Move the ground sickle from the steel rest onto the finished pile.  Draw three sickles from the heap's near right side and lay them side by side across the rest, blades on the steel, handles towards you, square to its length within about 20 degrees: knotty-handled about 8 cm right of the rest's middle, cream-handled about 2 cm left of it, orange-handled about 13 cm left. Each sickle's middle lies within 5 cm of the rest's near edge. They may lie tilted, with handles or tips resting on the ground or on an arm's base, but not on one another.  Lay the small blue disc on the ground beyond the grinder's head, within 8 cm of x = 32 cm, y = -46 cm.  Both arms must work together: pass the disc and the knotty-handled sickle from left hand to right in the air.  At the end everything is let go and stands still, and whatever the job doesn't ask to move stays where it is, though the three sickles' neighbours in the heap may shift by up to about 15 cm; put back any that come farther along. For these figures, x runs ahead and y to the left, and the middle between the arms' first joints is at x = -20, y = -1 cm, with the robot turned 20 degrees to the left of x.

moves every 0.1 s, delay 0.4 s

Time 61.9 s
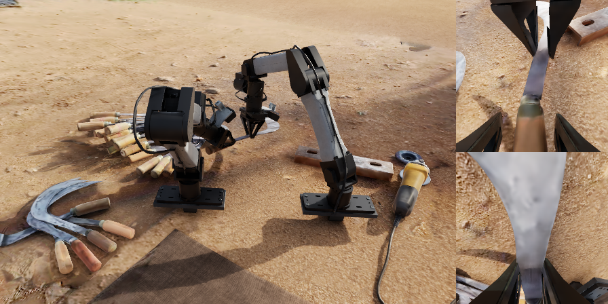C533 R522650509493598480544485411024 L501648495559561553565503424051

R513493503 L474491483492500505500
R525490504 L470507482487499507500
R537488506 L468515483485499508500
R545490501501499499490 L466517485484499508500
R547494496501497498490 L465515487486499509500
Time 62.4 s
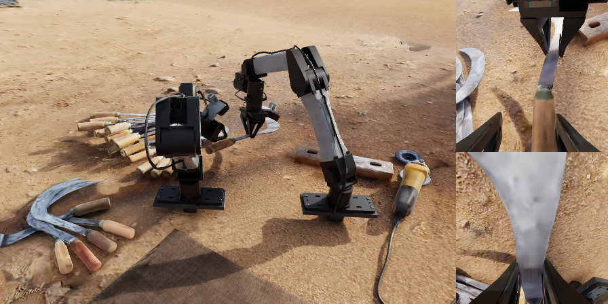C533 R523650509493598480544485411024 L492639495552563558570507429051

R546500489501496497490 L463514489487498510500
R544503486502495497490 L462515489487498511500
R543504487503495497490 L461514489486498511500
R543505491505494496490 L460514490485497511500
R543506493506494496490 L459514490485497511500
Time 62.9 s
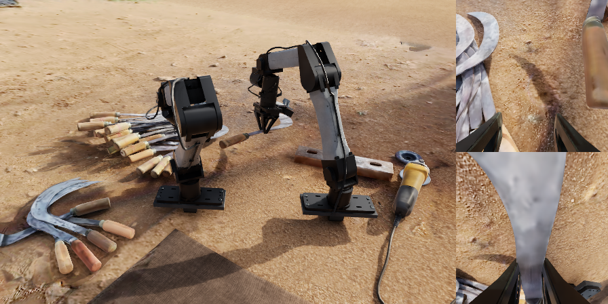C533 R540646509493598480543485411024 L475644492540578548575501434051

R543507492506494496490 L459514489485496510500
R544507492505495496490 L459514489484496510500
R544507492505495496490 L459514489484496509500
R544507492505494495490 L459514489483496509500
R544508491505494495490 L458514488483495509500
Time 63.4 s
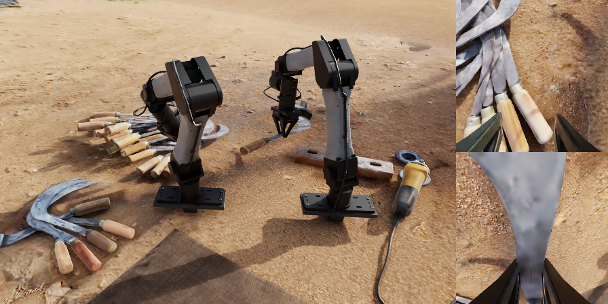C533 R554647503496598481545485412024 L460648492529587539579501439051

R544508491505494495490 L460516488484496508496
R545508491505494495490 L461518487485496506500
R546508491504494495490 L464523488489498504486
R545509491504493495490 L465526490492499503488
R545509491504493494490 L478519492495501502493
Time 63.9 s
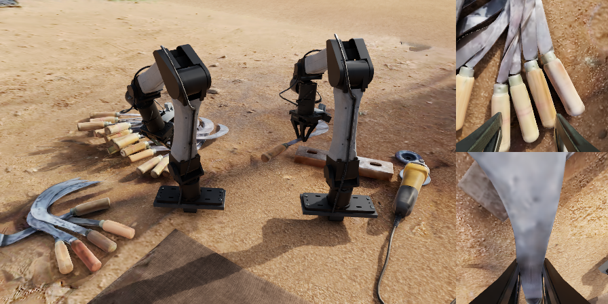C533 R571648498499599484547486413024 L443652491516595526584501445051

R545509490504493494490 L488510495497502502500
R545508490504493494490 L497502497498502501500
R546508491504493494490 L499501496
R546509491504493494490 L501501495497501500500
R545509491504493494490 L501501494497500499500
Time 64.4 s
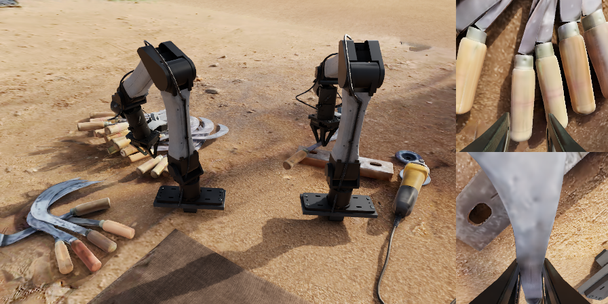C533 R587649493502599486549487414024 L432660489512597519585499448037

R545511490504493494490 L502502494497500499500
R544512490504492494490 L502501495
R539515490503493494490 L502501496
R533517492503493495490 L502501497
R527518494503494495490 L502501498
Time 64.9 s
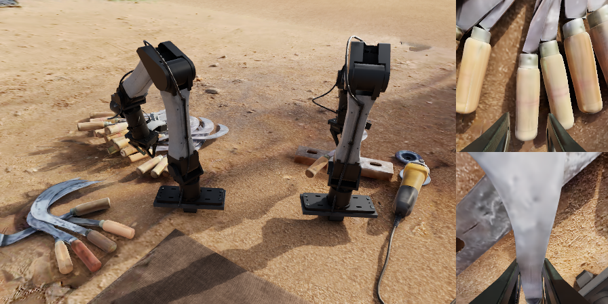C533 R604651487505599489550488415024 L431660489511598519585501447037

R522517497503495496490
R519516498503496496490
R516514500503497496490
R513514499502498497490
R512514499501498497490
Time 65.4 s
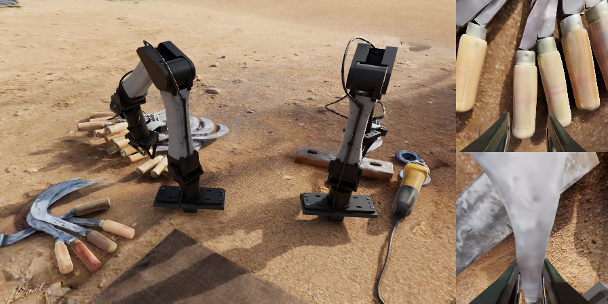C533 R615656482507599491554488416024 L431660489512598517585499447037

R511514498501499497490
R511515497
R510516497
R509513498
R507512500
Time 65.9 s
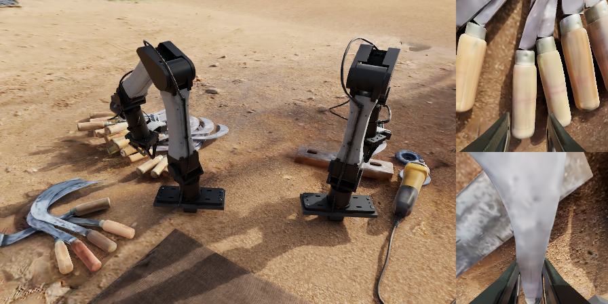C533 R618658481508599493555489417024 L431660488512598517585499447037

R505511500
R505511500
R504511499
R504511499
R504508499
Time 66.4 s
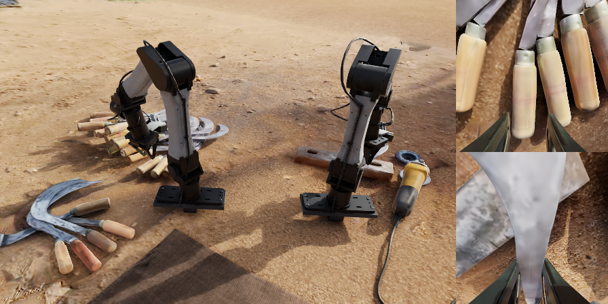C533 R620659480509599494555490417024 L431660488512598517585499447037

R504504500
R503501501
hold
hold
hold
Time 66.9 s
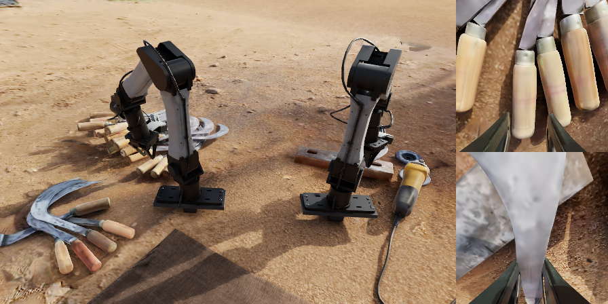C533 R620662480510599493555488418024 L431660488512598517585499447037

hold
L501503504499500500500
L502505507499501501500
L503510514497501502500
L503512521497502503500
L502515521497501504500
L498514519499500504500
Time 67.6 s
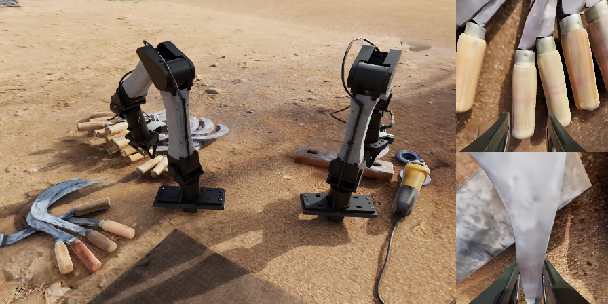C533 R621662480511599493555488417024 L432661488513598516585498447037

R499502499 L494512513500499504500
R498504497499501500490 L494513509501499504500
R497509494498502501490 L495514507501499503500
R497512492497503501490 L497516504
R497515491497503501490 L500518502
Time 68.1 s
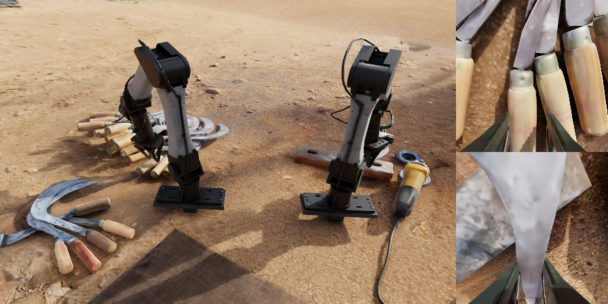C533 R621662480511599493555488417024 L434667493512599512583496445037

R497516492496504502490 L501519501
R499515495497504502490 L501513501
R501514497498504503490 L501508501
R501510499499503502490 L501503501
R500506499 L502503500
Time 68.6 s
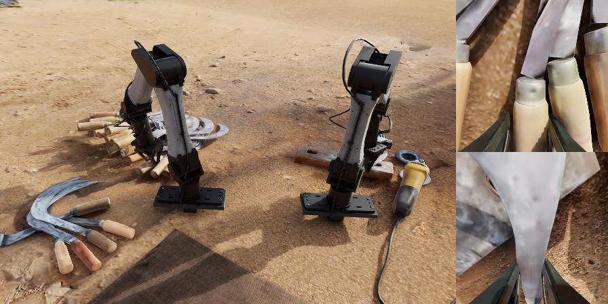C533 R619666477509599489555486418024 L433673495511599513584498446037

R499503501 L502502500
R499502501 L502502500
R499502501 L502502500
R499502501 L502502500
R499502501 L502501500
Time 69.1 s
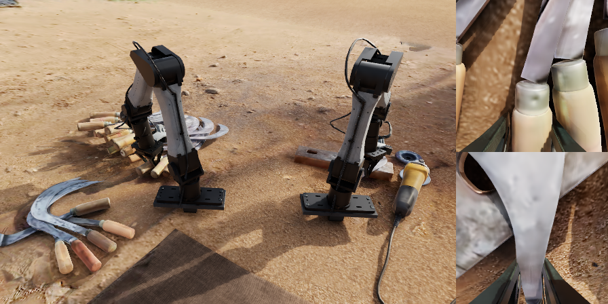C533 R619669476507599486554485417024 L432674495510599513584498446037

R499502501 L502501499
L502501499
R499501501501501500521 L502501499499500499463
R499500501501501500521 L502501499499500499463
R499500500500501500518 L500500501500499500471
